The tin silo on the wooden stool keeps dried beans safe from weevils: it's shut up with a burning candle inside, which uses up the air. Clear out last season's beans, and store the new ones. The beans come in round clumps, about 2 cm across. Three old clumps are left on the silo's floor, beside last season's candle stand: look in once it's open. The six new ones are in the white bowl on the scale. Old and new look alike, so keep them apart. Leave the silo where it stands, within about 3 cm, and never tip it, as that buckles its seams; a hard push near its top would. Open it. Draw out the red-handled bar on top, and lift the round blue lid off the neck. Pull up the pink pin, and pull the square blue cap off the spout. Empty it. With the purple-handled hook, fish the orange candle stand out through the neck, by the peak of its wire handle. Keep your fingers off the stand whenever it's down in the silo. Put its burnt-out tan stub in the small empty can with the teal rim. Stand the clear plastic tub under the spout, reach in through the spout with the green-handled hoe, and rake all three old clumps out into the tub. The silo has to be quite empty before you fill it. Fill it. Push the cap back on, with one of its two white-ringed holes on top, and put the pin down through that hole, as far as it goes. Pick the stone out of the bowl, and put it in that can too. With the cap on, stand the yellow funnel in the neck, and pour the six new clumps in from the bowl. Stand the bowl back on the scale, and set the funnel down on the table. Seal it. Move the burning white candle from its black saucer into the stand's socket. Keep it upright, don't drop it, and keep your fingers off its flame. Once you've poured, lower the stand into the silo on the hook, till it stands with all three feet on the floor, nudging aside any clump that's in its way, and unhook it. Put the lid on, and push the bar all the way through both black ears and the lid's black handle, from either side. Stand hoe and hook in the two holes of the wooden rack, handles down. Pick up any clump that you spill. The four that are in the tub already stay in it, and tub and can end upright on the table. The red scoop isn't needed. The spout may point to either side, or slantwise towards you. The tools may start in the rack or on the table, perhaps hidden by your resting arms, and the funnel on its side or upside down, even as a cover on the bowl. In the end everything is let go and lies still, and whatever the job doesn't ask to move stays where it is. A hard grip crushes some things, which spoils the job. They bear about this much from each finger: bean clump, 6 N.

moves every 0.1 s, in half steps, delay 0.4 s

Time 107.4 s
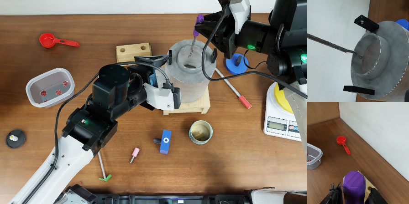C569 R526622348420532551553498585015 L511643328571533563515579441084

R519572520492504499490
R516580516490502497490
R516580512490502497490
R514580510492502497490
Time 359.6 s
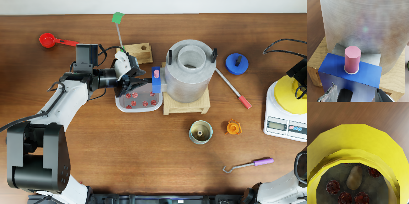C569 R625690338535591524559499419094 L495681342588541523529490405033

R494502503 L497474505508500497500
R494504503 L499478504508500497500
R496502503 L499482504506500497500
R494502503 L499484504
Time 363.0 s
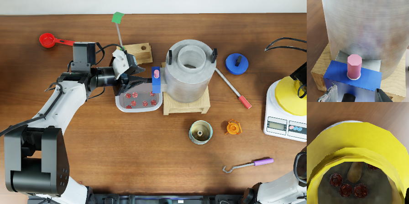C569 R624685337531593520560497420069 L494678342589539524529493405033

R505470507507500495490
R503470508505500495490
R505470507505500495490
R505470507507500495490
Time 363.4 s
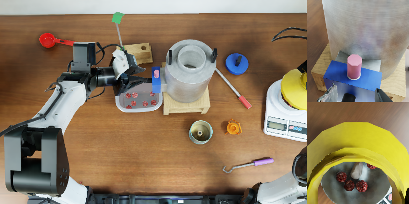C569 R624677338532592521560498420069 L494678342589539524529493405033

R505470509507500495490
R505470509507500495490
R505470509507502495490
R505470509507502495490
R505470509507502495490
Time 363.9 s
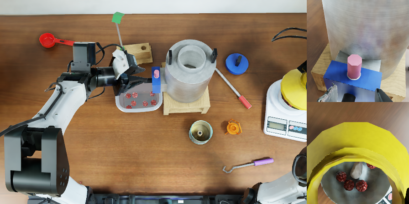C569 R624677338531593521560498420069 L494678342589539524529493405033

R505470509507502495490
R505470509507500495490
R505474507505500495490
R503480504
R502482502
R502484502
R502484502
R502484502
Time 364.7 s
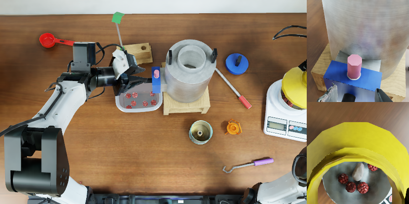C569 R625675339532592523560499420069 L494678342589539524529493405033

R502484502
R502484502
R502486502
R500490500
R500492498
R500494498
R500494498
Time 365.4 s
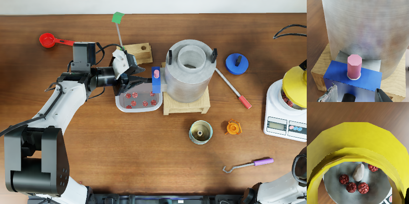C569 R625674339532592523560499420069 L494678342589539524529493405033

R489460508519500505490 L498476488482490490500
R476426517536500513490 L498454474465480479500
R450392531553498519490 L497432462445472469500
R431364542566498523490 L495428448428468462500
R409360545568494527490 L495436450418468459500
R393372545563492530490 L494440454411468458500
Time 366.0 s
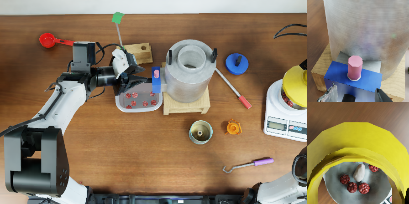C569 R624673339530592526561502421069 L494675343589536527532490406033

R377388542557486534490 L494442460407470458509
R370394536554484537490 L495444464407470458509
R366400525548482538490 L496446468407470458500
R363408515544480540490 L496444474406472461500
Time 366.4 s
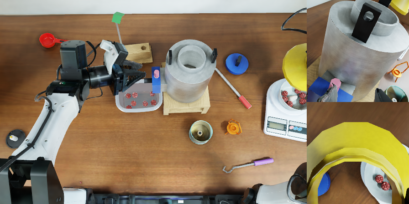C569 R615654345523581553560531426069 L493659337591527532541457420033

R359418506540478543490 L499448482406472461500
R358428498537476545490 L503444492410472462500
R355442490531472546490 L508446503412470462500
R355448486527470549490 L516452510412470464500
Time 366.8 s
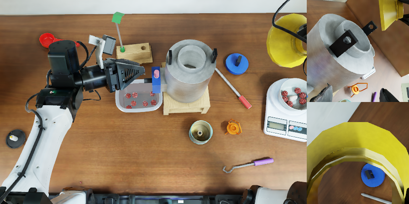C569 R597637351508566575559558444069 L493647332591522535538422450042

R354458478523468549490 L532474526412470466500
R350462470519466552490 L548490538412470466500
R350474465515462552490 L558518552421472471500
R349484461514460555490 L561546562426472476500
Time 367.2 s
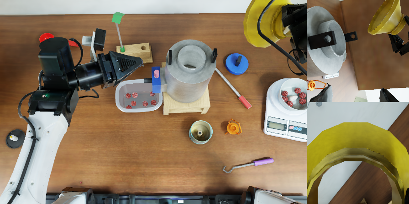C569 R576623353487546588552578466069 L493637332590519538524403492042

R353512460510458555490 L541548549445478485500
R355536458506458554490 L521534531465482493500
R384564464496464545490 L506516517482486499500
R409578470491472536490 L506514511490492501500
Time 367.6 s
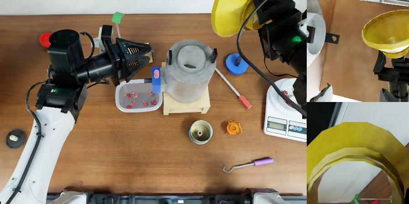C569 R553615351463525589536593489069 L502635337590519540508404528042

R448560477489482524490 L507512509494494503500
R471536480490488514490 L509512507
R486516484495492509490 L509512507
R488510484499494504490 L509512505
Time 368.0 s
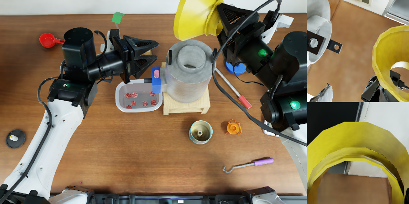C569 R534620348443507582515599502069 L503638340588521543502409541042

R488512484498494502490 L509512505
R488514484498494502490 L509512505
R488514484498494502490 L509512505
R488514484498494502490 L509512505
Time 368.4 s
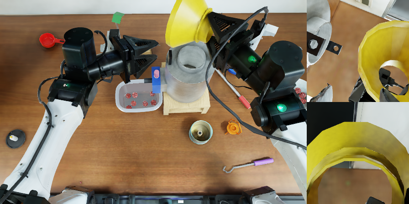C569 R532622347442506581510600499069 L503638340588521543502409541042

R488512484498494502490 L507512505
R488512484498494502490 L503510506
R492508487 L501508504
R494506489 L502506502
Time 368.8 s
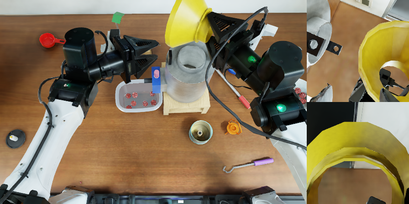C569 R531623347441507581509600499069 L504638340588521543502409541042

R494506489 L502504502
R494506489 L502504502
R494504489 L502504502
R494504489 L502506502
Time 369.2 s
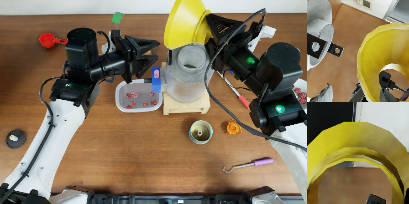C569 R531624346441507580509600498069 L504639341587522544502409542042

R495502491 L502506500
R493502491 L502504500
R493502493 L500504500
R493502493 L500504500
R495502495
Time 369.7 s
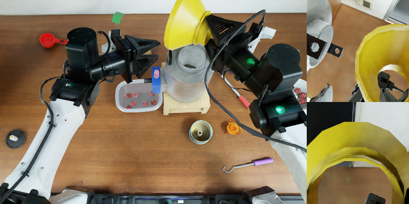C569 R531624346441507580509600498069 L504639341587522544502409542042

R495502495
R495500495
R495500495
R495500495
R495500495 L511504507500506502500
R495500495 L522504515503510504500
R497500496 L533502518505514505500
L536500515509516507500
L525496507509512505500
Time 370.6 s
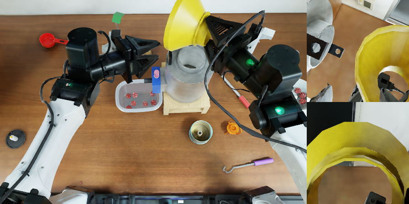C569 R530624346440507580509600498069 L504639341587523544502410543042

L523496503508510503500
L523498503508508501500
L525498505506506501500
L517500504506504501500
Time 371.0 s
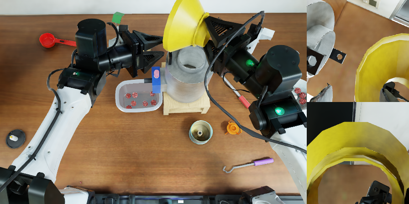C569 R530624345440507579508600498069 L509641345588526540507410543042

L515496504506502501500
L513494506508502499500
L518496510508502499500
L518500510
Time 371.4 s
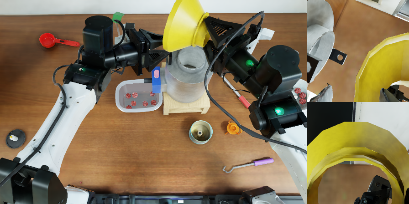C569 R530624345439507579508600498069 L512642346589527537509410543042

L513500508
L509496505
L503492506
L503492504
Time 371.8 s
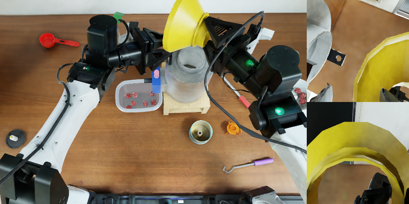C569 R530624345439507579508600498069 L515642346590526536509409541042

L503492504
L503494504
L503494504
L502494502
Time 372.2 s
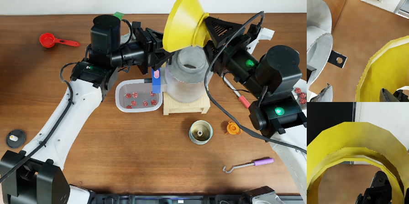C569 R530624345439507579508600498069 L515642347589526536510409541042

L502494502
L502494502
L502494502
L502494502
L502494502
L500496502
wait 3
L500498502500498500460
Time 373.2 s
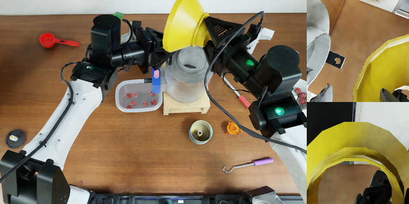C569 R530624345439507579508600498069 L516642347590525537509409540042

L500498502500498500460
L500498500500500500482
L500498500502500502492
R500504502 L500498500504500501493
L500498500504500501493
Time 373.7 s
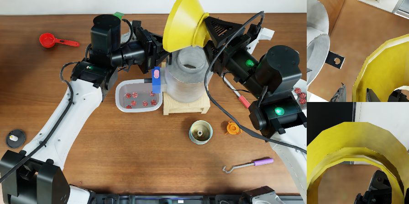C569 R530624345439506579510600500069 L516642347589525537509409541009

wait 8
R500502500496500503526
R500502500496500503527
R500502500498500500522 L500498498502502502494
R500502500505498493500 L500498498498502498494
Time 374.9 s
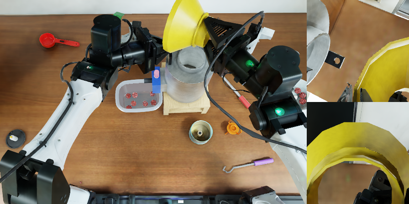C569 R530624345439506579510599500069 L516642347589525537508409542008

R500502500509498489500 L498498498495500497494
R500502500510498486500 L500498498494500497494
R500502500510500484500 L500498498494500497494
R500502502510500484500 L498498498494500497494
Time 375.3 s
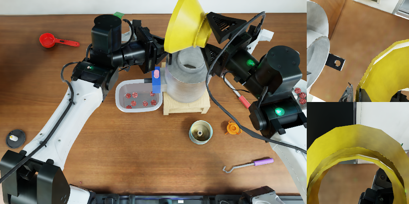C569 R530624345439506579503600494094 L516642347589526538510408538007

R514502486510500484500 L500498498494500497494
R522500473510498484500 L500498498494500497494
R525500464512498484500 L500498498494500497494
R522498473512498484500 L498498498494500497494
R517506479510498484500 L498498498494500497494
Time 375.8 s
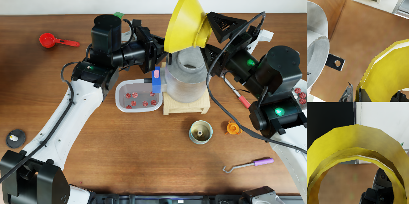C569 R530624344439506579502600494094 L516642347589525538510408537007

R514510484508498485500 L500498498494500497494
R514512486508498483500 L500498498494500497494
R514508486508498483500 L498498498494500497494
R514506486510498484500 L500498498494500497494
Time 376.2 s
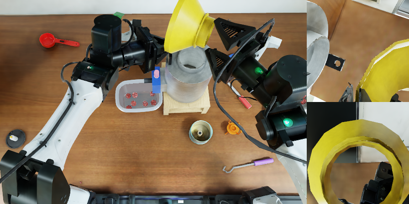C569 R533622339439505579501600495094 L516642348589525538510408537007

R514506486510496484500 L500498498494500497494
R514508486510496482500 L498498498494500497494
R509508491510498482500 L498498498494500497494
R503510495510498482500 L500498498494500497494
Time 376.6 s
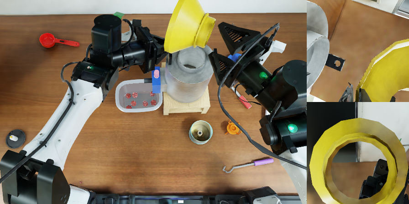C569 R535622337439505579501600494094 L516642348589525538510408537007

R502510500510498482500 L500498498494500497494
R502512502508498483500 L500498498494500497494
R502510502510498482500 L498498498494500497494
R502510502510498482500 L500498498494500497494
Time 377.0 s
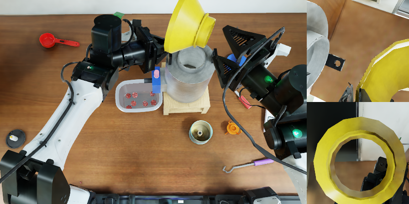C569 R537622335439505579501600495094 L516642348589525538510408537007

R502510502510498482500 L500498498494500497494
R502510502510498482500 L500498498494500497494
R502510502510498482500 L500498498494500497494
R502508502510498484500 L500498498494500497494
R502508502508500487500 L500498498494500497494
R500506502507500489500
R500502502507500491500
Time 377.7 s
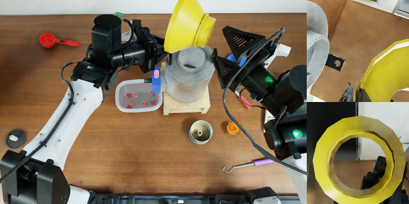C569 R537622335439505579502600495094 L516642348589525538510408538007

R500500502507500491500
R500500502507500491500
R500500502507500491500
R507506493512498468500 L510486513512498516494
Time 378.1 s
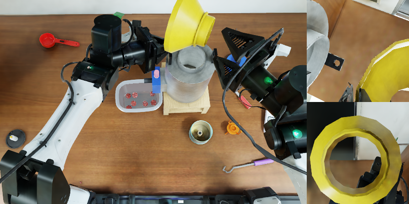C569 R537623335438506579504600496094 L516642348589526538509409540007

R514514484517498447500 L520474527527494535494
R519502475530496427500 L524460541547494550494
R522474469545492417500 L519460548557494561494
R527464464552490412500 L503466548560496568494
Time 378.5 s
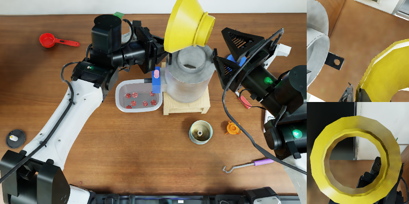C569 R537626334439509578507600494094 L516642347589528537510410543007

R533470465554490408500 L494470545563498572494
R539480464551492406500 L485474536561502574494
R544486466549492404500 L480476531559504577494
R547486463549492402500 L473482524557508579494
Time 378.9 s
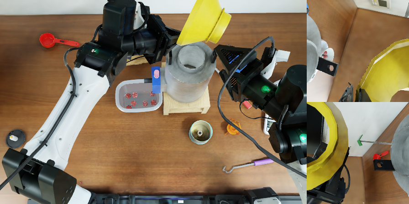C569 R540633328441528576540592497094 L521634350580543542534410527007

R548486465547492403500 L469486521556510579494
R546488467547492403500 L464490517552510582494
R546490467543494403500 L462492515550512582494
R541496472538494408500 L462500519550510582494
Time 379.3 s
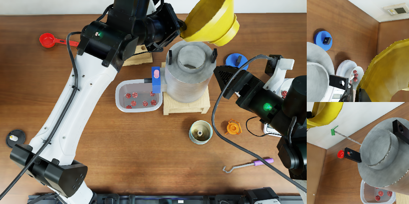C569 R544637321449539576570571510094 L520629352566556550561421507007

R539504478530496415500 L461506524550508580494
R529508492521500436500 L469526525546502568494
R522510501510502458500 L473540524542496557495
R515508506504502473500 L471554510526494543494
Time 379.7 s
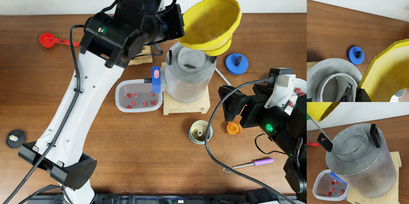C569 R551637313465543583593528525094 L516625351547564561587453483007

R511504505503500481500 L468548500516494530494
R505502503502500486500 L469522496511494519494
R505502503502500488500 L475504493508494511494
R505502503503500490500 L479494493507496507494
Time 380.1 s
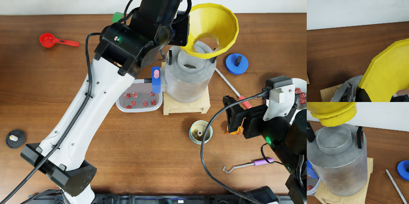C569 R554637311474542587596506527094 L516631355532561572595481473007

R503502504503498490500 L481494495507496507494
R503502504503498490500 L483496494505496507494
R503500504503498490500 L483498494505496507495
R501500504503498490500 L485498494505496505495
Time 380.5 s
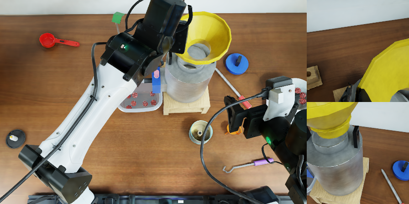C569 R554637311475542587596504526094 L514635355529561574596487474007

R500500502501498492500 L485498494505496505495
R503500504503498492500 L485498494505496505495
R503500504503500492500 L485498494505496505494
R500500502501498492500 L485498494505496505495
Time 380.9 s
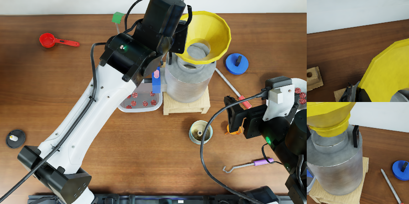C569 R554637311475543587596503526094 L514634355528560575596487474007

R500500502503498492500 L485498492505496505495
R503500504503498492500 L487496494503498506495
R501500504503498492500 L492496497
R500498502503498492500 L496498499
R500498502503498492500 L496498499
R501498504503498492500 L496498499
R501498504503498492500 L496498499
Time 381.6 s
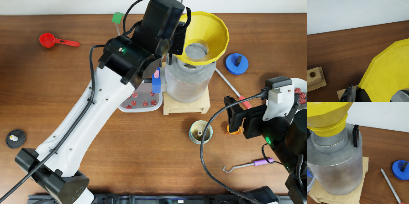C569 R554637311475543587596503526094 L513634355527560576596489475007

R501498504503498492500 L496498499
R501498504503498492500 L496498499
R501498504503498492500
R503498504501500492500
R503498504501500494500
hold
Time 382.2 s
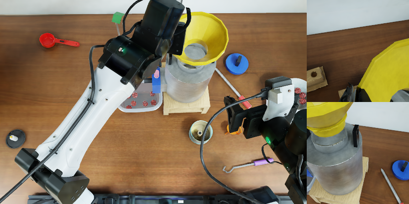C569 R554637311475543587596503527094 L512634355526560576596490475007

hold
hold
L497502496500496502495
L497508494501492504495
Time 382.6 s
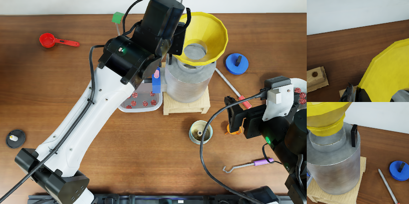C569 R555637311476543587596500527094 L512634355526560576596490475007

R498496500 L497510494499490504495
R498496500 L495518495497488505495
R500494498 L492522497497486505495
R500494500 L494522499496486503495
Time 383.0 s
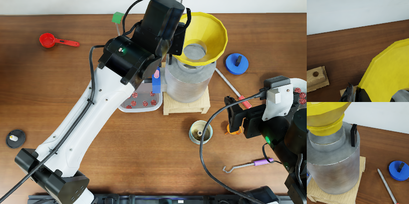C569 R555638312476543587596500527094 L512634354524560576597492476006

R500494500 L496528501496490501495
R500494498 L496534503496492501495
R500494498 L498532502496494499495
R500494498 L500526502
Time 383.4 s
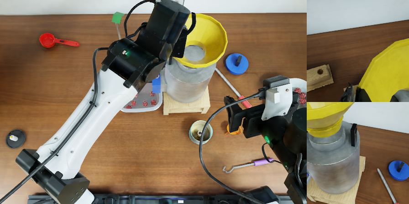C569 R555638312476543587596499527094 L512635353520560577598495479006

R500494498 L500522502
R500494498 L500522500
R500494498 L500526500
R500494498 L500530500
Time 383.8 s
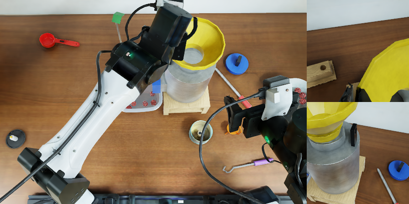C569 R555638312476543587596499527094 L511638353517562577598496481006

R500494498 L500530500
R500494498 L500530500
R500494498 L500530498
R500494498 L500528498
